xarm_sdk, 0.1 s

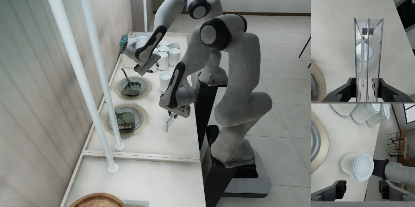R 415 -277 220, -65 -22 -73, -69 -24 68, 53. L 275 87 117, 8 14 -99, -88 48 0, 22. Camera 320 915 1031, 5 -71 -70, -100 -7 -1
right.set_servo_cartesian([415.3, -277.2, 220.2, 136.8, 0.3, -70.9])
right.set_gripper_position(575)
left.set_servo_cartesian([274.8, 86.7, 117.2, -179.8, 9.4, -118.6])
left.set_gripper_position(237)

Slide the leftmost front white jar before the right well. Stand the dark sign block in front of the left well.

right.set_servo_cartesian([415.3, -277.2, 220.2, 136.8, 0.4, -70.9])
right.set_gripper_position(570)
left.set_servo_cartesian([275.6, 72.2, 91.5, -180.7, 10.0, -118.4])
left.set_gripper_position(0)
